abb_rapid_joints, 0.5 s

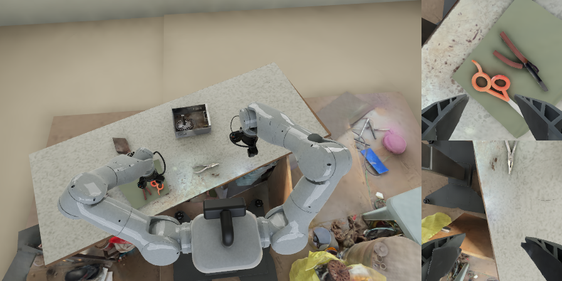R joints -117 71 114 -104 71 17 59, 385 -154 256, -1 -1 -100, 99 16 -2, 78. L joints 123 43 -92 -117 59 -43 -7, 318 308 80, 0 0 -100, 42 91 0, 60. Camera -97 45 1282, 46 -3 -89, -8 -100 -1
T_ROB_R: MoveAbsJ [-116.8,71.4,113.6,-103.9,71.4,17.3,59.0], vmax, fine, tool0;
T_ROB_R: g_MoveTo 77.8;
T_ROB_L: MoveAbsJ [122.7,42.8,-91.6,-116.7,59.1,-43.3,-6.5], vmax, fine, tool0;
T_ROB_L: g_MoveTo 59.6;

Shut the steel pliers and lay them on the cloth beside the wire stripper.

T_ROB_R: MoveAbsJ [-113.1,69.2,111.4,-103.0,69.4,15.1,62.6], vmax, fine, tool0;
T_ROB_R: g_MoveTo 78.8;
T_ROB_L: MoveAbsJ [123.6,43.7,-92.6,-115.8,60.6,-43.4,-4.8], vmax, fine, tool0;
T_ROB_L: g_MoveTo 60.3;
